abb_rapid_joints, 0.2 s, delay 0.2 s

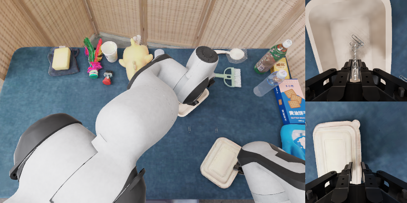R joints -5 -2 -17 -169 45 164 -81, 288 -371 43, 11 18 -98, -48 -85 -21, 16. L joints -40 44 6 -91 -5 131 -29, 559 -135 36, -5 5 -100, -75 -66 0, 11. Camera 230 -29 833, 35 3 -93, 12 -99 1
T_ROB_R: MoveAbsJ [-4.7,-2.5,-16.8,-168.6,44.6,163.7,-80.7], vmax, fine, tool0;
T_ROB_R: g_MoveTo 16.2;
T_ROB_L: MoveAbsJ [-40.0,44.0,6.3,-91.1,-4.8,130.9,-28.6], vmax, fine, tool0;
T_ROB_L: g_MoveTo 11.1;

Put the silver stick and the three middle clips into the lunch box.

T_ROB_R: g_MoveTo 0.3;
T_ROB_L: MoveAbsJ [-39.8,46.0,6.1,-88.7,-5.0,131.2,-28.5], vmax, fine, tool0;
T_ROB_L: g_MoveTo 25.9;
